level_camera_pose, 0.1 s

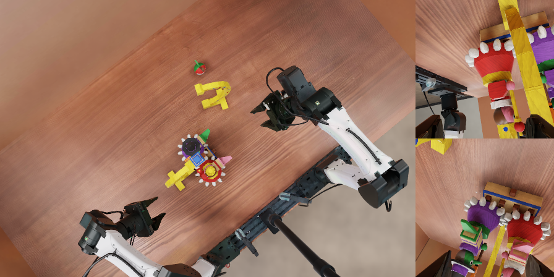R 158 1059 164, -60 80 -11, 58 33 -75, 49. L -152 1091 -110, 61 69 39, -39 -18 91, 49. Camera 1273, 0 100 9, 100 0 0
R539765291440580489558533425049 L462773223561569539461482591049

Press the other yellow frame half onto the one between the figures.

R533766308426563475545517412050 L458772231566553553440494580049
